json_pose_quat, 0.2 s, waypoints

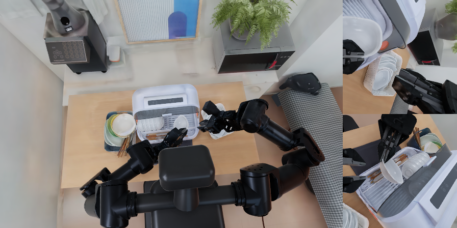R 314 -135 265, 15 57 -81, 82 -53 -22, 19. L 309 -46 214, 54 -67 -51, -80 -60 -5, 4. Camera 44 30 1294, 32 -2 -95, -9 -100 -2
{"right": {"position": [0.314, -0.135, 0.265], "rotation": [0.231, -0.850, -0.426, -0.206], "gripper": 0.019}, "left": {"position": [0.309, -0.046, 0.214], "rotation": [0.201, 0.772, -0.397, 0.454], "gripper": 0.004}}

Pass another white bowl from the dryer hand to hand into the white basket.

{"right": {"position": [0.314, -0.138, 0.264], "rotation": [0.224, -0.854, -0.423, -0.203], "gripper": 0.020}, "left": {"position": [0.282, -0.063, 0.202], "rotation": [0.111, 0.651, -0.587, 0.468], "gripper": 0.000}}
